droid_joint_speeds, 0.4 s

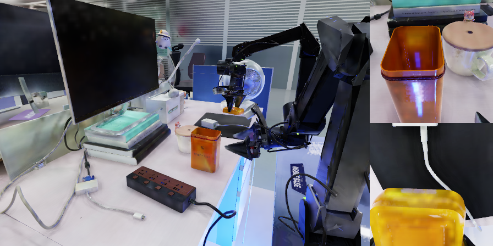R joints 2 91 74 -71 -8 16, 283 -272 111, 1 13 -99, -25 -96 -13, 61. L joints -76 90 34 8 -70 -45, 213 59 105, 95 -3 -30, -3 -100 -1, 86. Camera 109 639 377, 39 -85 -35, -91 -41 0

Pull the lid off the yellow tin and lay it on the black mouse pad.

[-0.80, 0.17, -0.12, 0.20, 0.00, -0.64, 0.76, -0.02, 0.01, 0.02, -0.07, 0.00, -0.05, 0.00]
